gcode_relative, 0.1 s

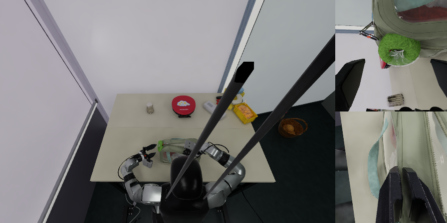R 260 -25 157, 13 72 -68, 98 -19 -2, 4. L 280 163 147, 60 -76 -24, -22 14 -97, 82. Camera -115 50 1042, 62 4 -78, 4 -100 -2

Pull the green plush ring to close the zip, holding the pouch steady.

T1 G91 G1 X0.0 Y0.0 Z0.0 A0.0 B0.0 C0.0 S0.0
T2 G91 G1 X5.5 Y-8.0 Z-3.0 A0.3 B0.0 C0.4 S81.8
